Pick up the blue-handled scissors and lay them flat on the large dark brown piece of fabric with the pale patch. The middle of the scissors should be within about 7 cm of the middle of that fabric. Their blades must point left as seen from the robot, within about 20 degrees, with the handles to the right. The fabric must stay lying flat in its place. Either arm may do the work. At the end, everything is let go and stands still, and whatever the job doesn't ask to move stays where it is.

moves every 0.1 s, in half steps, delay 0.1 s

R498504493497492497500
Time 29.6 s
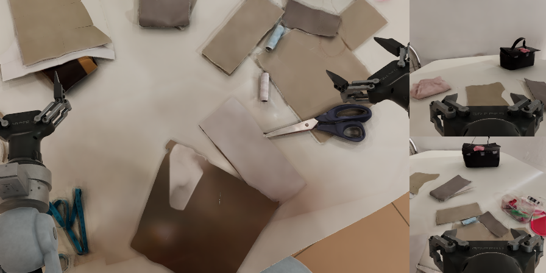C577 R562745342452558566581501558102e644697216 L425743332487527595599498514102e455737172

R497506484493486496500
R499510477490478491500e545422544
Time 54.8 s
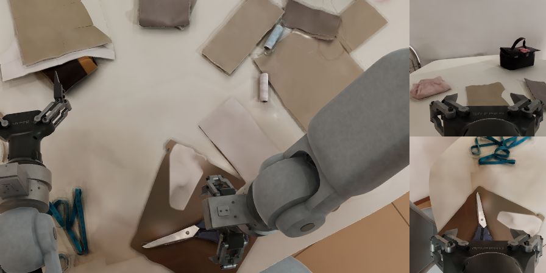C577 R500757267463593494484500599101e583628315 L425743332487527595599498514102e455737172

done
